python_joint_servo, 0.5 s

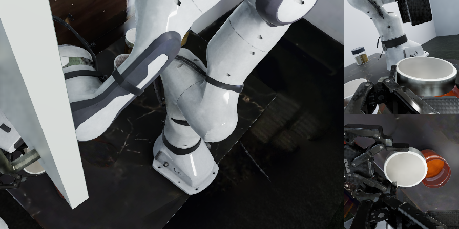R joints 76 -27 -12 -157 -7 131 -81, 154 31 219, 0 0 -100, -51 -86 0, 88. L joints 11 23 -15 -151 -56 91 3, 176 54 156, -60 -80 0, -78 58 -25, 76. Camera -227 121 1004, 29 -44 -85, -67 -73 15
right.servo_j([1.335, -0.478, -0.208, -2.736, -0.119, 2.279, -1.410])
right.gripper.move(0.088)
left.servo_j([0.200, 0.397, -0.266, -2.631, -0.978, 1.586, 0.056])
left.gripper.move(0.076)

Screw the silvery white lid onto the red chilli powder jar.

right.servo_j([1.345, -0.287, -0.242, -2.674, -0.100, 2.400, -1.453])
left.servo_j([0.170, 0.396, -0.245, -2.626, -0.984, 1.581, -0.198])
left.gripper.move(0.037)
